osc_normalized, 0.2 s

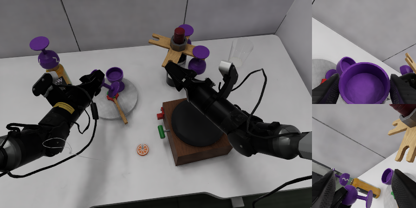R 370 -87 240, 84 54 -5, 24 -46 -85, 62. L 406 130 188, 87 -34 -36, 1 -71 70, 55. Camera 17 1 694, 51 -5 -86, -10 -99 0

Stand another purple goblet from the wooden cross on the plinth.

[0.046, -0.102, 0.000, -0.183, -0.104, 0.073, -0.28, 0.062, 0.032, -0.035, 0.190, -0.046, -0.082, 0.09]
